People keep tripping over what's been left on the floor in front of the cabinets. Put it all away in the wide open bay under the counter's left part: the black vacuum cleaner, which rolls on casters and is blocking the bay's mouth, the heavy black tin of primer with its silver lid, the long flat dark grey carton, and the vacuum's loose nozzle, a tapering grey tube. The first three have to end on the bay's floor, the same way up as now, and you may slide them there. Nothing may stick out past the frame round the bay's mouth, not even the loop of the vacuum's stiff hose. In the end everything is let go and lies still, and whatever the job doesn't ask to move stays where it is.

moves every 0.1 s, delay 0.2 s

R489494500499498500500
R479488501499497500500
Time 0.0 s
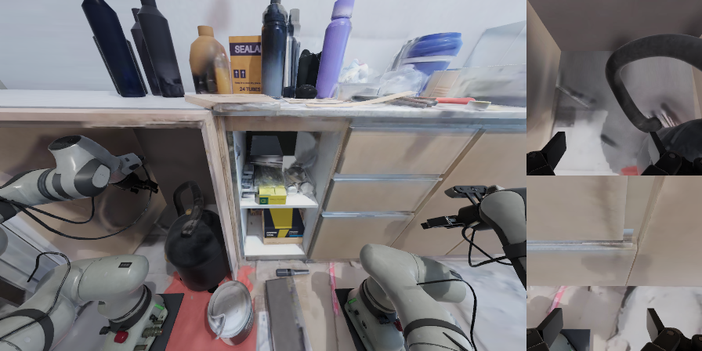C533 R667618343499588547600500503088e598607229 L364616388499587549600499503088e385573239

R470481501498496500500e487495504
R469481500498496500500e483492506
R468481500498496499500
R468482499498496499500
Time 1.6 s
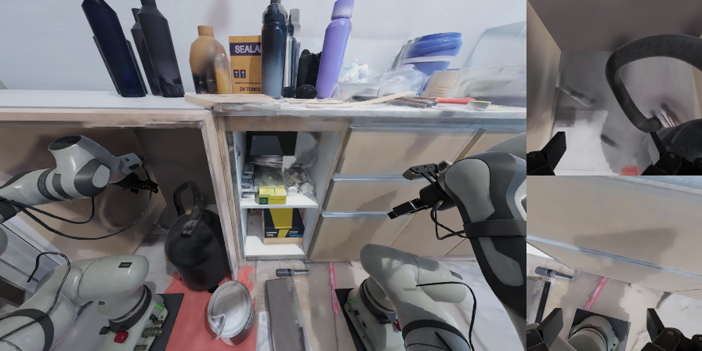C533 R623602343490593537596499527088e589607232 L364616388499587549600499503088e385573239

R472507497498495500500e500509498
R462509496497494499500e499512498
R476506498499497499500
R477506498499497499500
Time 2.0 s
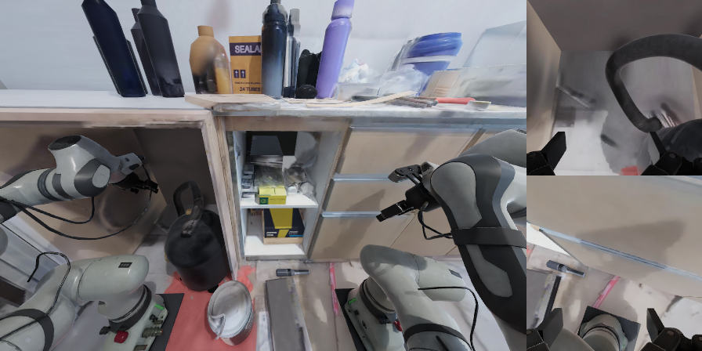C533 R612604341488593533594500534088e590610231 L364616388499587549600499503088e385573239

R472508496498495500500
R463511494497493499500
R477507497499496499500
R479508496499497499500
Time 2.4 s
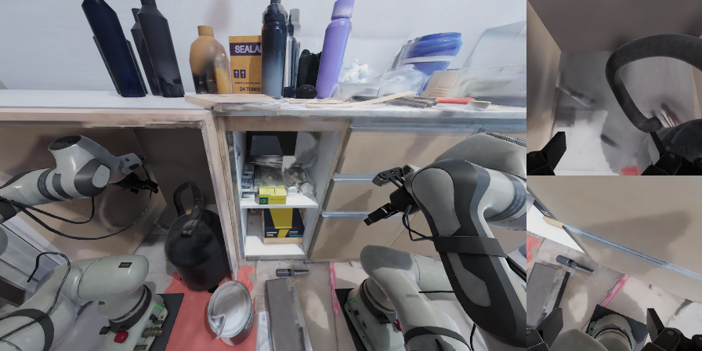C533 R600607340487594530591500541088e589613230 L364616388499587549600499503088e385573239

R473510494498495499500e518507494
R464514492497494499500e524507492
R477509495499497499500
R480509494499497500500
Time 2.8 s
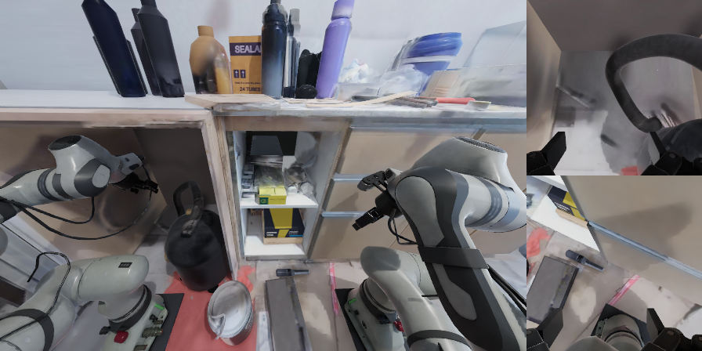C533 R590611338487596526588499547088e592616229 L364616388499587549600499503088e385573239

R475512493498496499500e518504496
R466516490497494498500e524502495
R478510494499496499500
R480510492499497500500
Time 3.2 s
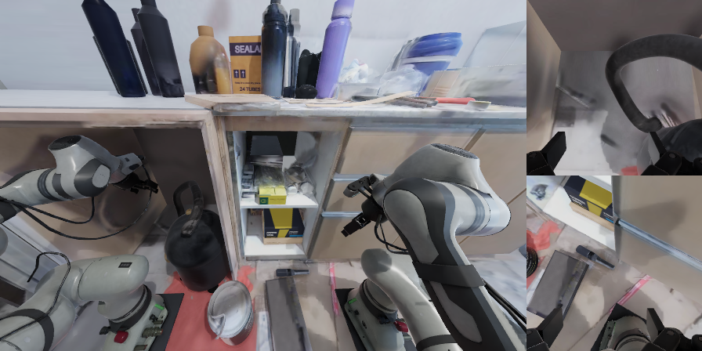C533 R579615335487596523585499552088e598618227 L364616388499587549600499503088e385573239

R477514492498496499500e526496497
R469519489498495497500e531494498
R479512492499496498500
R481511490498497500500
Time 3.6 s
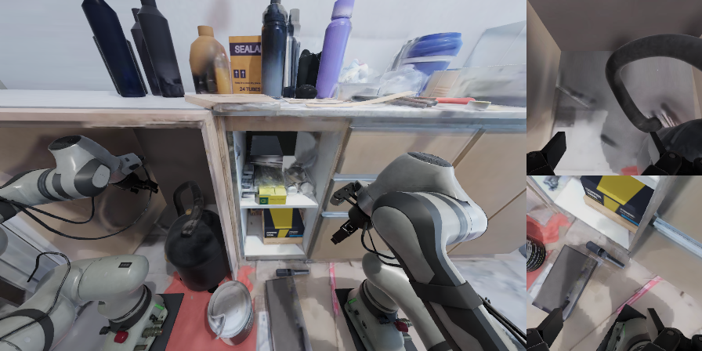C533 R570620331487597520582499558088e606618226 L364616388499587549600499503088e385573239

R478514490498496499500e525487502
R470520488498495497500e529483503
R480512491499497499500
R481511489498497500500
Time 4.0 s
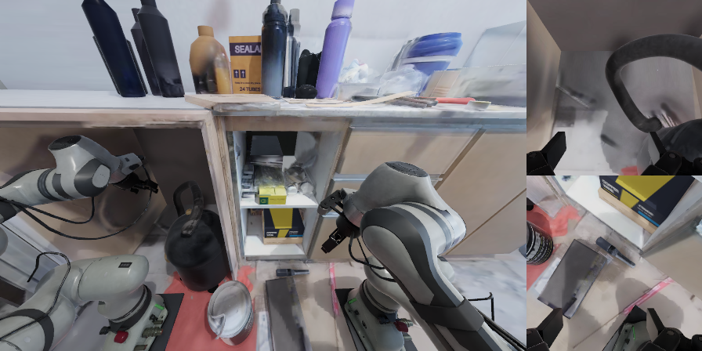C533 R561626327488598517578498563088e616616225 L364616388499587549600499503088e385573239

R478515491498496499500e516481505
R469521489498495497500e516474507
R479512492498497499500
R483511489498497500500
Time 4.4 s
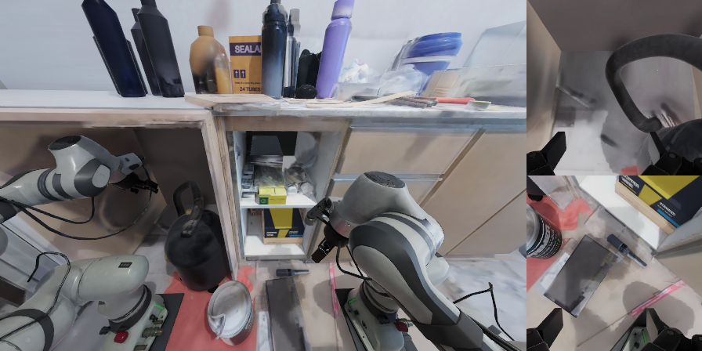C533 R551632323489598514574499567088e624611227 L364616388499587549600499503088e385573239

R479516489499496499500e507486505
R471523487499495498500e505481506
R480514491499497499500
R484513490499498500500 L507499499501498499500
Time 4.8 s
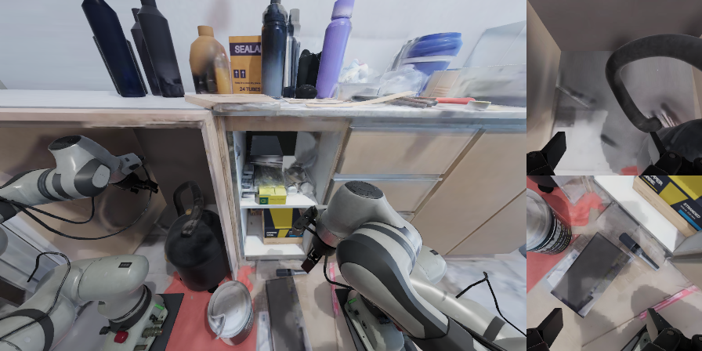C533 R543638318490599511570499572088e628604229 L364616388499587549600499503088e385573239

R481518488500497500500 L514498498502496498500
R474526485500496499500e500492503 L519497497502495498500
R483516491e501490504 L512499497501497499500
R485515490499498501500 L518497497502496498500
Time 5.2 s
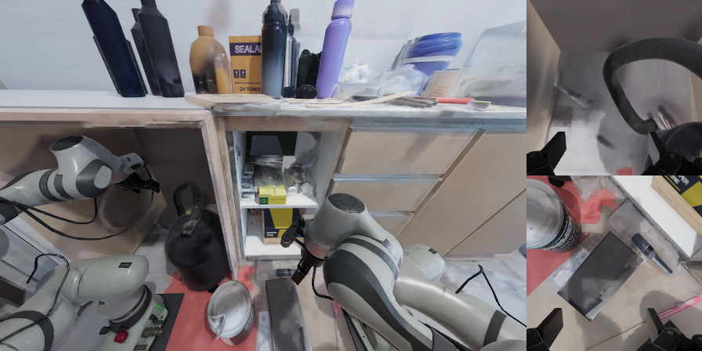C533 R535645313490599510566499575088e629600230 L367615388499587550600497507088e386575237

R483520487500497502500 L527496496503493496500
R479529484501496501500 L535495494505491496500
R486520491 L521498495503494498500
R487517491500498501500 L521497496502495497500
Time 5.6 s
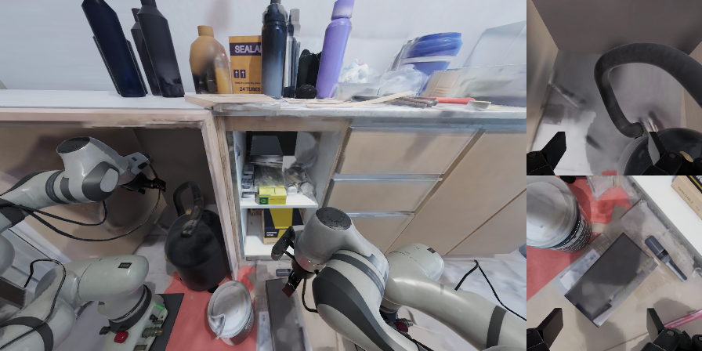C533 R528652308489599509563500578088e630598231 L376614387498585553599493515088e387579234

R485521488500498502500 L527496496503493495500
R482531484502497502500 L536494494504491496500
R489521490 L522497494503494498500
R490519490501499502500 L520499497502495498500
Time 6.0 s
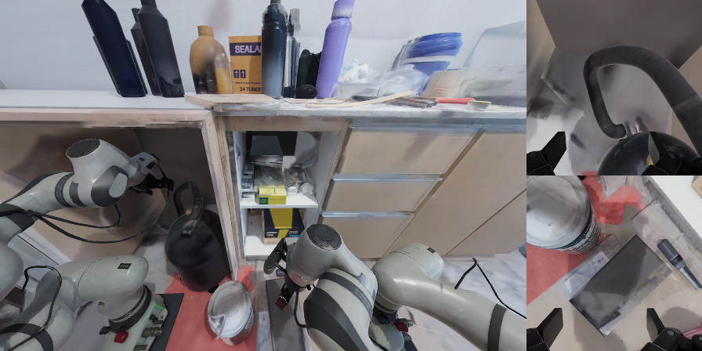C533 R522661303487599509560500580088e629600230 L386612385497582557596487524088e389584231

R488523488501499503500 L524498498502493496500
R485533485502498503500 L534496497503492497500
R491522490502499502500 L521497497502495498500
R491518490501499503500 L516499498501497498500
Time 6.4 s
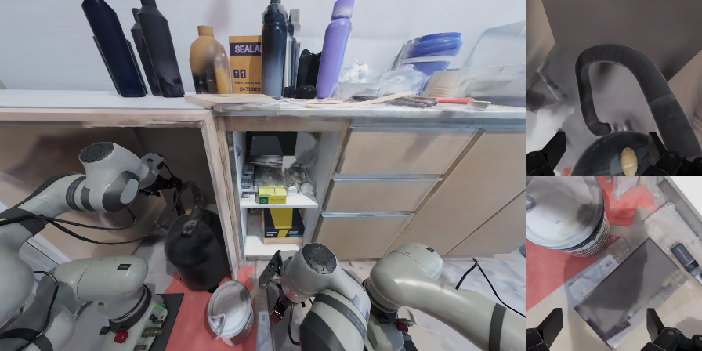C533 R517671299484598511559500581088e630603229 L396611383495580559593482532088e390588229

R489523488502499503500 L517500499500496498500
R487534484503498503500 L525499499501495499500
R492522490502500502500 L517500500500497499500
R491518491501500503500 L515501501500497499500
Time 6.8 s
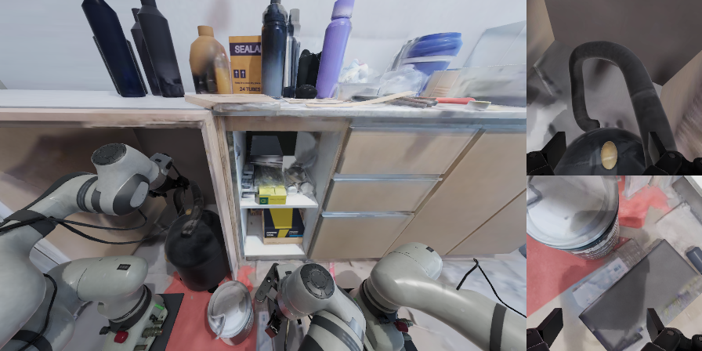C533 R513680294481597513557500582088e631606229 L404610382493579561590479538088e392590228

R489523488501499503500 L518501501499497498500e511498504
R487532485503498503500 L524500501500496499500
R491523491503499503500 L515500501500497499500
R492515493e498502499 L511501501500498499500
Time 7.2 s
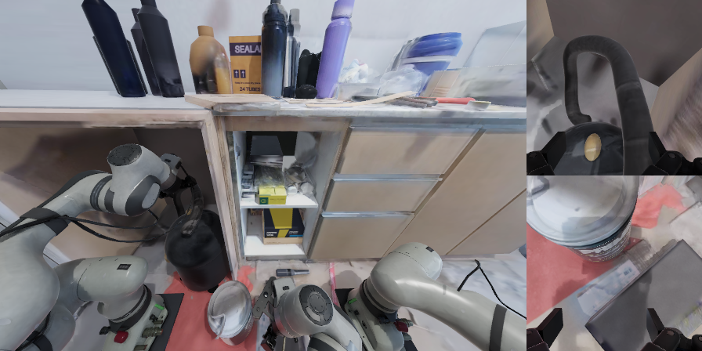C533 R509690289477596515556500583088e631611228 L412610382492579561588477541088e394590229

R494513493500499502500e497496500 L512501500499498499500
R493515492 L513500500
R494513495501500502500 L511500501500498500500
R496510496 L507500501
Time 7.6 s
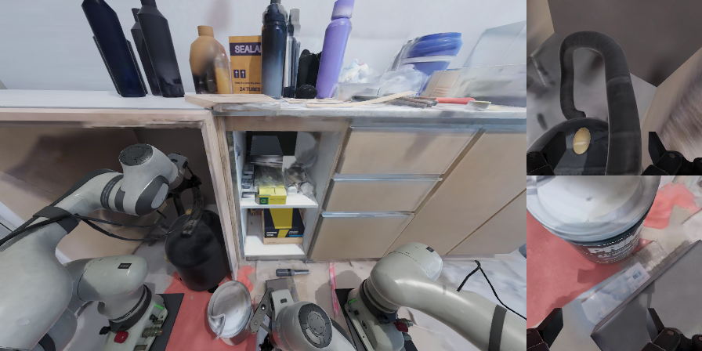C533 R506697285474595517554500584088e631613227 L417610382490579560587477544088e397589230

R496508497 L506501500
R497507497501499501500 L506500501500499499500
R496506497 L506501501
R497507497e497497500 L506501501
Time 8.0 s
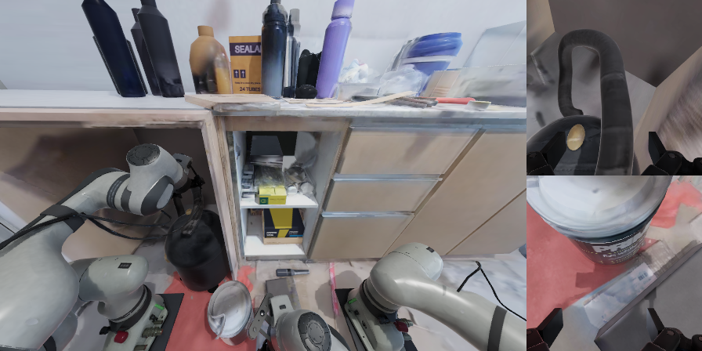C533 R505700284472594518554500584088e630615227 L419610383490579560586476546088e398589230

R497507497e496495500 L506500501499499500500
R498505498 L504500501
R498502499 L502500501
hold
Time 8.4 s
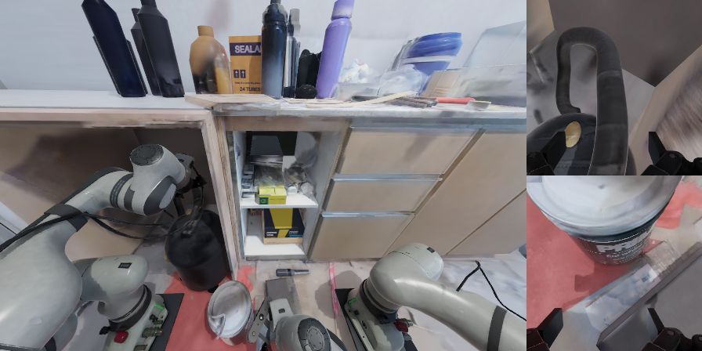C533 R504703282472594518554500584088e630615227 L421610383489579560585476547088e399589231

hold
hold
R494509504501500502500
R487518508502500503500
R481527513503500504500
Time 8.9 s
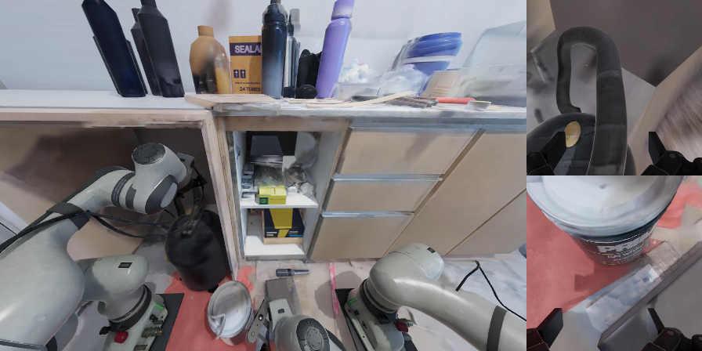C533 R503703282471594518554500584088e628616226 L421610383489580560585476547088e400588231

R478528513503500504500
R479526512502500504500e472510497 L500508505
R482523510502500504500e474503499 L499514509
R487516506501499503500 L498513510
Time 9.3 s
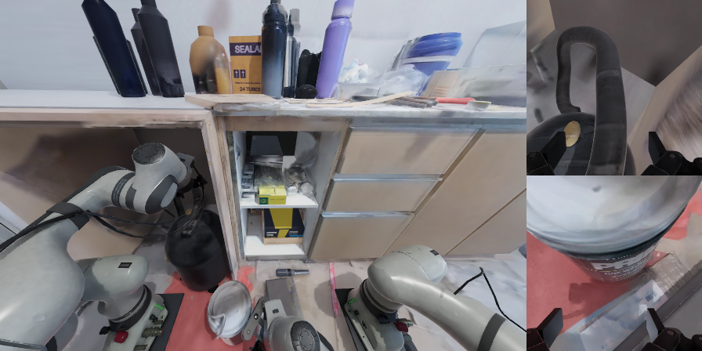C533 R496713287467592522554500584088e622622225 L421611383489580559585476547088e400588231

R489511505501499502500 L498511509501500500494
R491509505 L499510508501500500494
R491509506502500502500e485497501 L499513510
R492507505e483490501 L498509508
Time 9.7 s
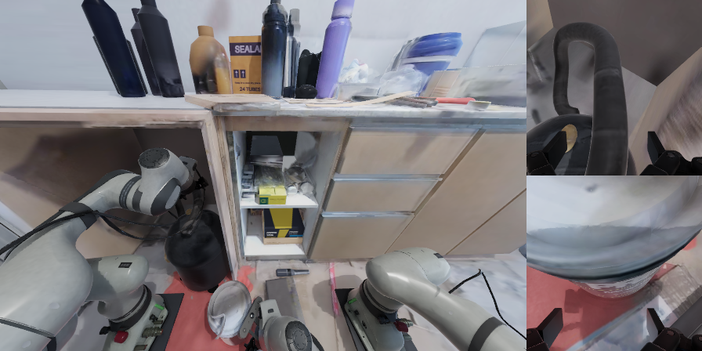C533 R491719290463590523554500584088e614624225 L421616386489580559585476547084e400586233

R493504503 L499506506
R494503502 L499505505
R495505504 L499506506
R495505503501500501500 L498506506
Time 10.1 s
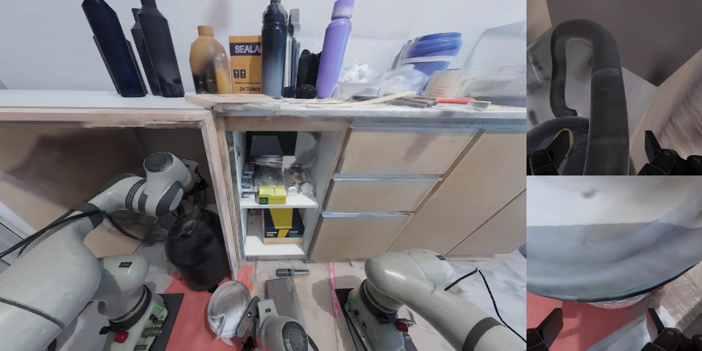C533 R488721292462589525554500584088e609623225 L421619389489580559585476547082e401584234

R494505503e489495501 L498506505
R495504503e489491502 L499505504
R497502501 L500502503500500500460
L499500502500500500460
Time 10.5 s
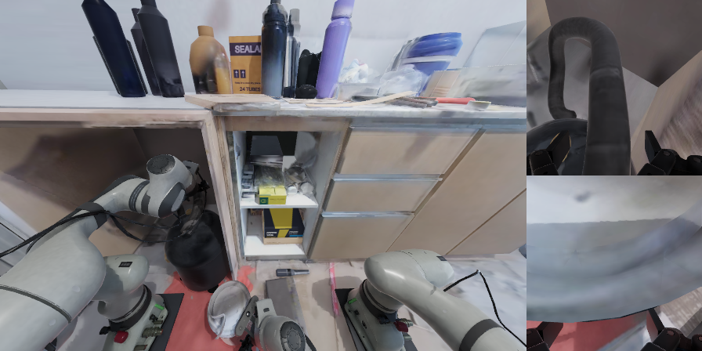C533 R486723293461588526554499584088e607624225 L421622390489580559585476547082e402583235

L499499501501500500460e504503499
R501500498 L499500501501500500460e504504499
L499500500501500500460
L498500501500500500460
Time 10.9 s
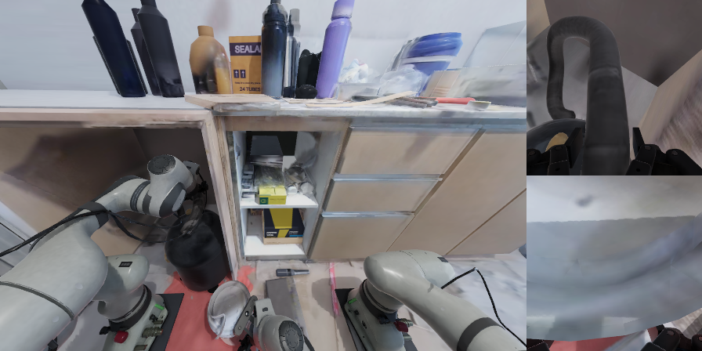C533 R486723293461589525554500584088e605622226 L421622391490580559585476547053e402582236

L498500501500500500460
L498500501500500500460
hold
hold
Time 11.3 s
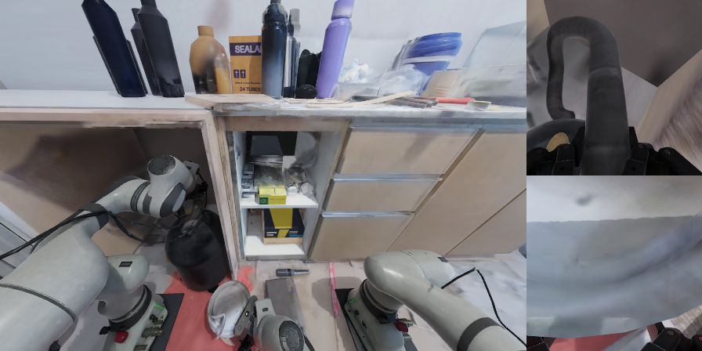C533 R486723293461589525554500584088e605622226 L421622391490580560585476547047e403583236

hold
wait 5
L494500502500502500490
L489500505500503500490
L479501511500505500490
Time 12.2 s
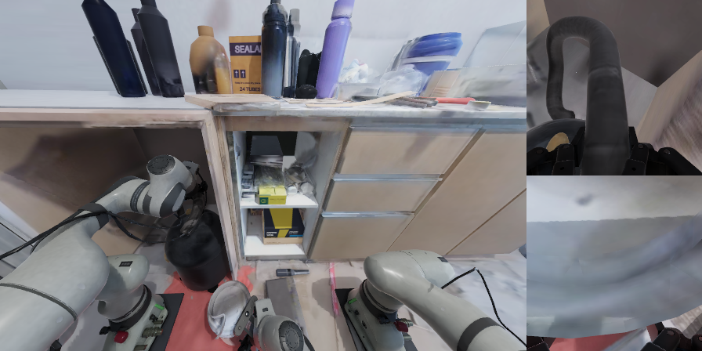C533 R486723293461589525554500584088e605622226 L420622391490580560585476547047e403582236

L474503515500507500490
L469500515500508500490
L461499517500512500490e488479512
L459501519501510500490
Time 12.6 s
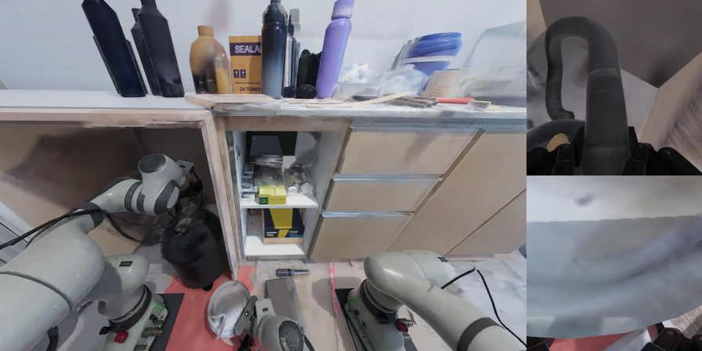C533 R486723293461589525554499584088e605622226 L415622393493580560587476542047e402580237

L471502513501506502490
L472499511500509502490
L478499511500511501490e487482512
L466501517500510499490
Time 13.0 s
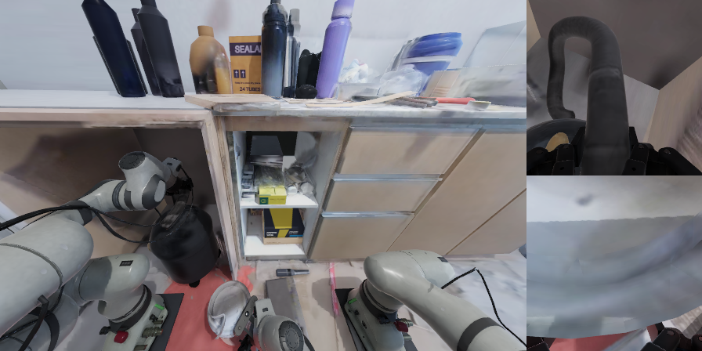C533 R486723293461589525554499584088e605622226 L402622399499580561591476534048e399574241

L470500515501508501490
L478501513500509500490e487481516
L471503516500510499490
L471504514500509500490
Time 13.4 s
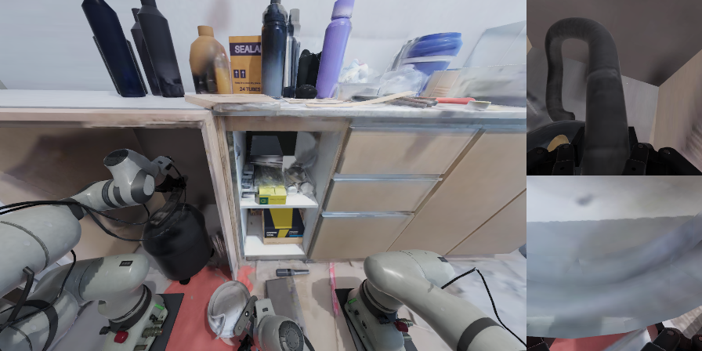C533 R486723293461589525554499584088e605622226 L391622404506579560595476522047e395568246

L482504508499509500490
L477504508499509500490
L475504508499511500490
L479504506499510500490
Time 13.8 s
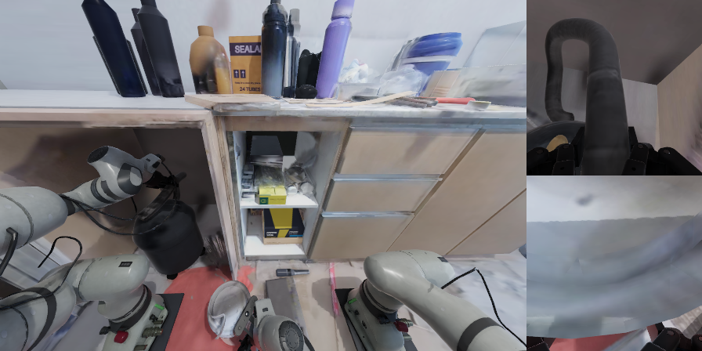C533 R486723293461589525554499584088e605622226 L380622409514579560597476509047e388560254

L473502507499510500490
L474502506498512500490
L480502505499511500490
L473500507499509500490
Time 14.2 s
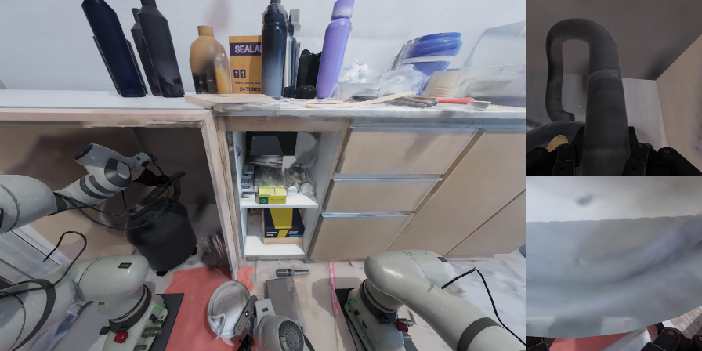C533 R486723293461589525554499584088e605622226 L371622412522579557597476495047e381555260

L479501505499510500490
L481502506499511500490
L480501508500508500490
L485499504500507500490
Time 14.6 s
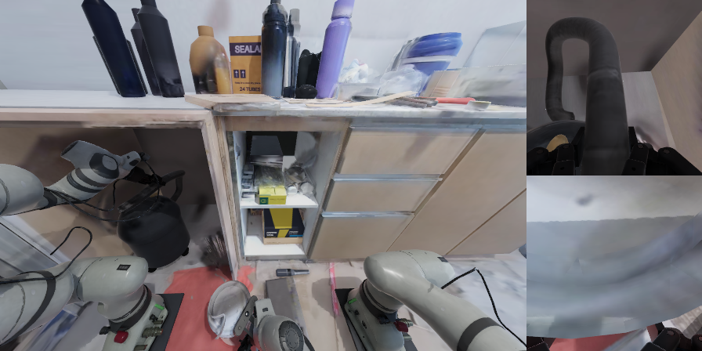C533 R486723293461589525554499584088e605622226 L361622414530579553595476481047e375552266

L489497501499506500490
L490497500499504500490
L493498503499503500490
L496499505500503500490
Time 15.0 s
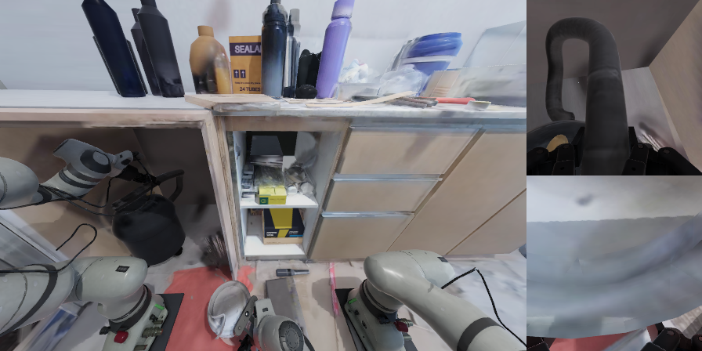C533 R486723293461589525554499584088e605622226 L354622415535579550593476473047e371550271

L497500505500503500490
L496501505500503500490
L494500503500504500490
L496500502
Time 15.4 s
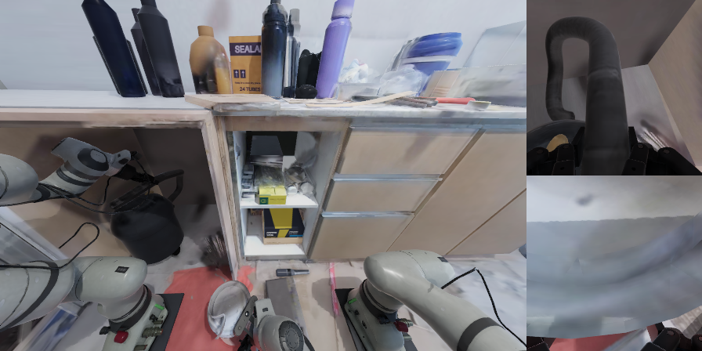C533 R486723293461589525554499584088e605622226 L352622416536580548592476470047e370549274

L499501502
L502501502
L502500501
L500500500
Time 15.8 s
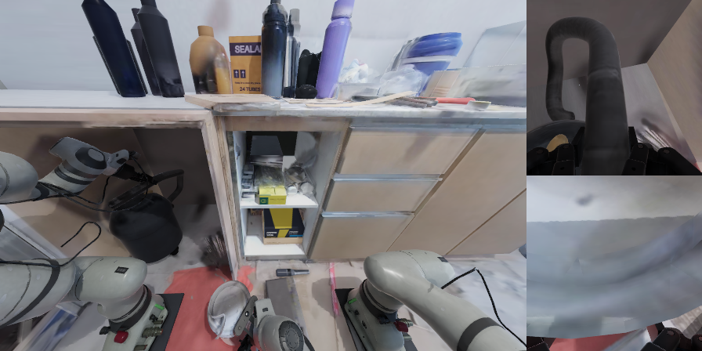C533 R486723293461589525554499584088e605622226 L350622417538580547591476467047e369549276

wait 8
R497500503
R492501506
R488503508
R485503508
R481503511500499502500e475498505
R478503513e472497506
R476503514
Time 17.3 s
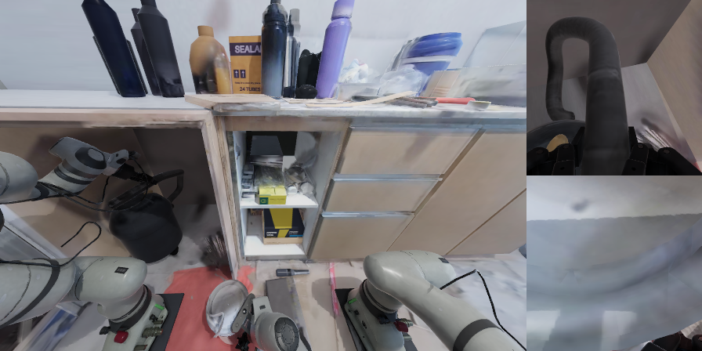C533 R483724295461589525554500584088e601623226 L350622417538580547591476467047e369549276

R476500513
R477499513501501501500
R477500512
R475499512502503501500e474498509
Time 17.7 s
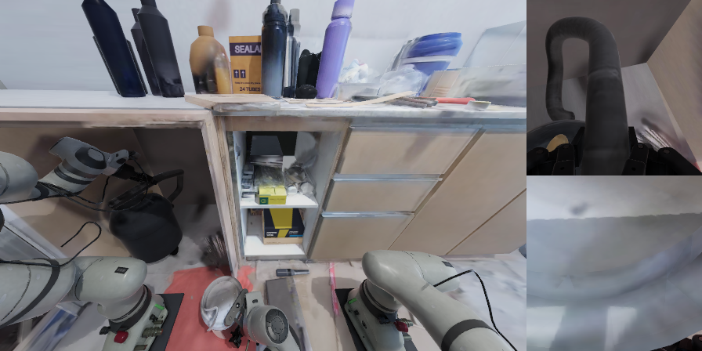C533 R475725300460589524554501584088e592623228 L350622417538580547591476467047e369549276

R473499512502505501500e472495511
R472499512502507501500
R473500511502507501500
R474502511503509501500
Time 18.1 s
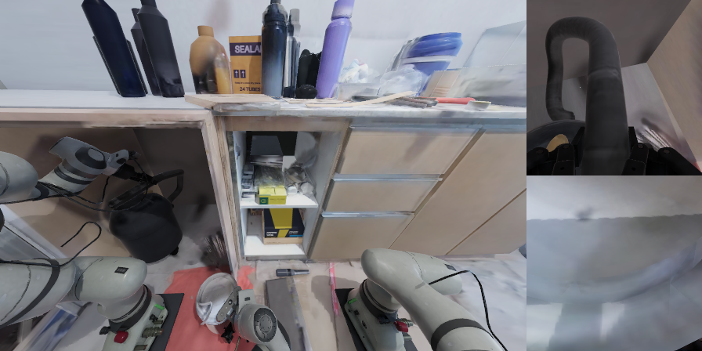C533 R467725303462588527558500582088e585624231 L350622417538580547591476467047e369549276

R474504511503510501500e476506512
R473505512503510500500e473504514
R468503514503513500500e468503518
R459504519504514500500e461507522
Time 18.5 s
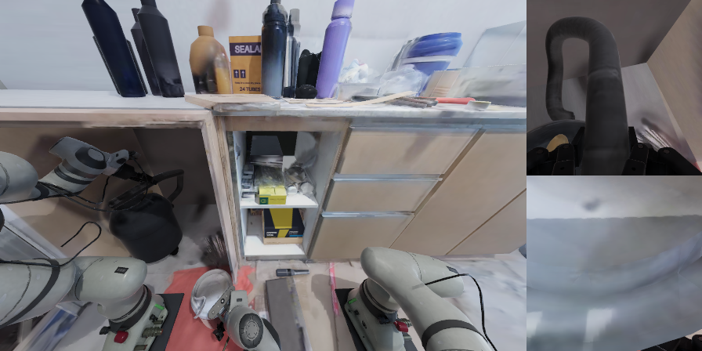C533 R461726305464587533565498576088e579627233 L350622417538580547591476467047e369549276

R449505525506517499500e452511529
R460503528505512500500e461512525
R460502529507513500500e463514526
R457499536509515501500e460515530
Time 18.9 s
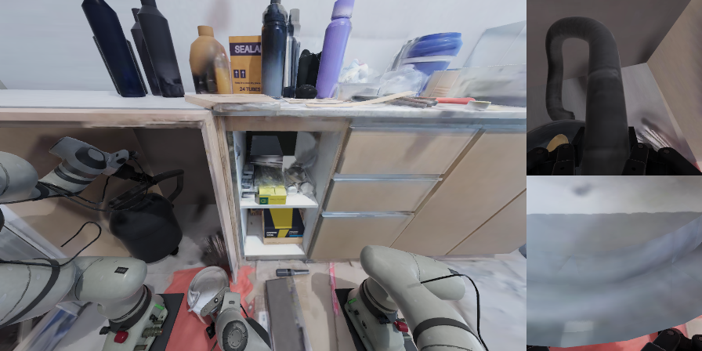C533 R456727307471587539574495567088e574628237 L350622417538580547591476467047e369549276

R449504540510513499500e449515538
R467502543507508500500e462508531
R465497544510507499500e462507532
R462493553511506500500e460505535
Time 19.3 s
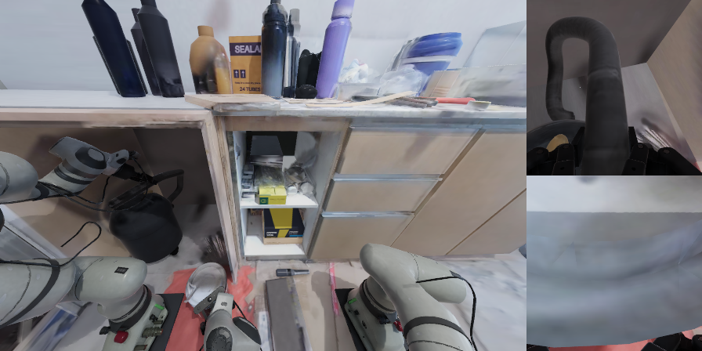C533 R450729310476586546581491559088e567631241 L350622417538580547591476467047e369549276

R453499558510504499500e448504545
R472503548504498500500
R481501535505493501500e481499520
R477504542504493501500e471493530
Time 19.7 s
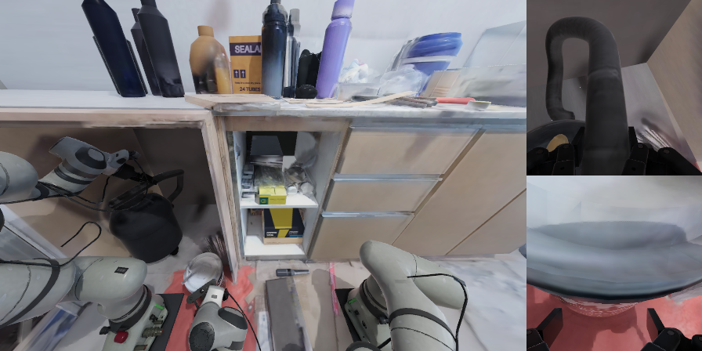C533 R442727321481582554583484553088e559633249 L350622417538580547591476467047e369549276

R500500500500500500500
R500500500500500500500
R498502510
R496502506
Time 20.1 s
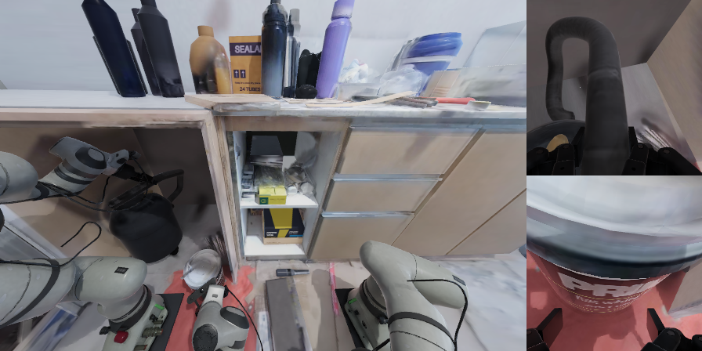C533 R441728325478578558582482555088e560637249 L350622417538580547591476467047e369549276

R497500497
hold
hold
hold
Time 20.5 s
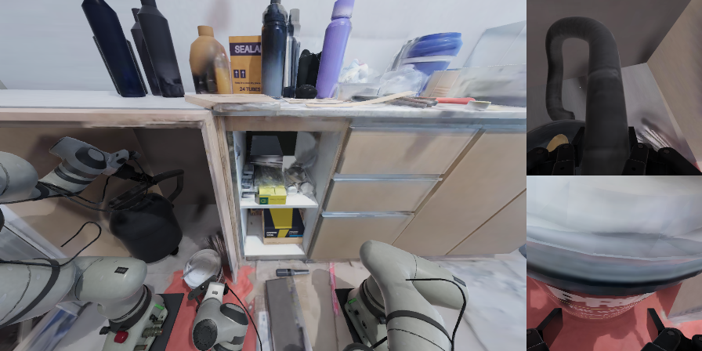C533 R441728327479579558582482554088e558637250 L350622417538580547591476467047e369549276

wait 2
R499498500500498500500
R499498502499497500500
R499498503498495500500e494480503
R499496504498493501500e492475505
R498495504498492501500
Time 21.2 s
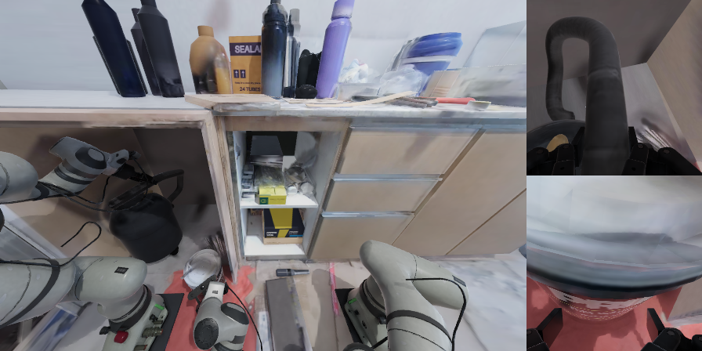C533 R440728328477579557580482557088e558636250 L350622417538580547591476467047e369549276

R500495505499492500500
R499498504499494500500
R496497506499495501500e493486508
R493497509500496500500e490488511
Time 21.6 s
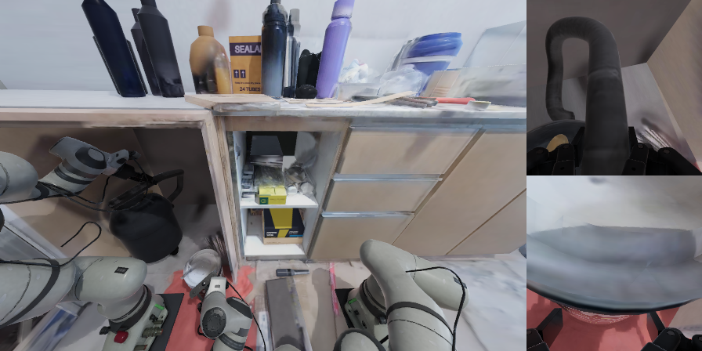C533 R440726329471580553574484565088e556628252 L350622417538580547591476467047e369549276

R491496512500497501500
R490495511501497501500
R489497509501496501500
R488498509500497501500
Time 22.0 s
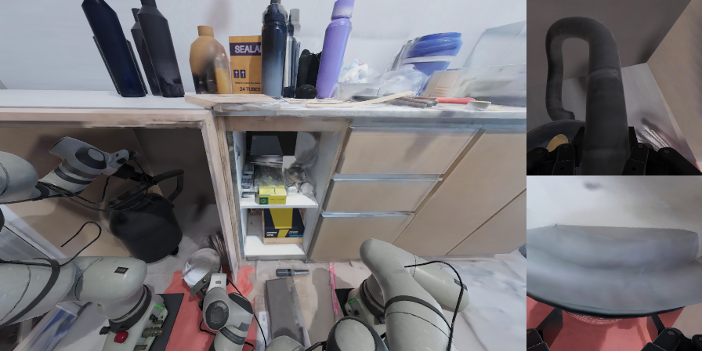C533 R439726331469581551572484568088e553624254 L350622417538580547591476467047e369549276

R487498511500497501500
R487497511500497501500
R490496509500497501500
R490497509500496501500
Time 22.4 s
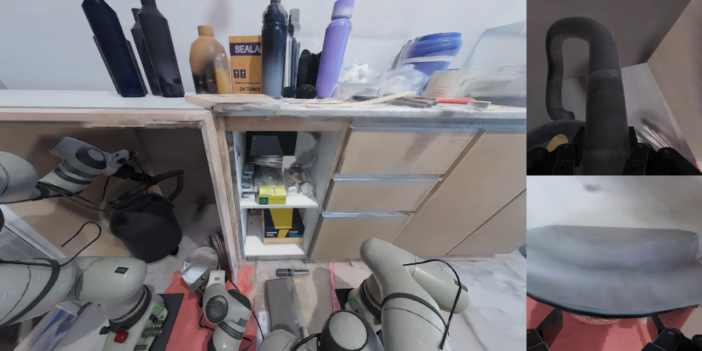C533 R436726334468580550569484570088e551624257 L350622417538580547591476467047e369549276

R489499510501496501500
R487499512501496502500
R488498511501497502500e491498514
R488499512500496501500
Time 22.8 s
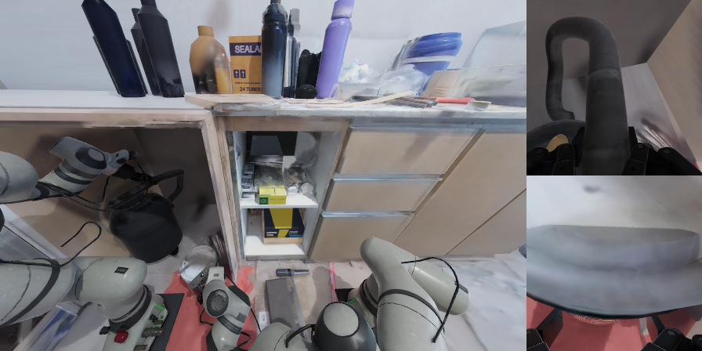C533 R434725336466580549566484573088e549623260 L350622417538580547591476467047e369549276

R488498512500496500500
R485498514500496501500
R485497514501496502500
R485498514501497502500
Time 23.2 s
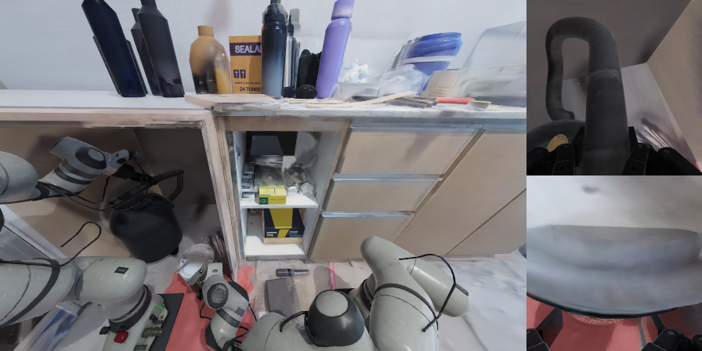C533 R431725340463580547563484576088e546622265 L350622417538580547591476467047e369549276

R485497513501497501500
R484496513
R483498513
R484497512501499502500
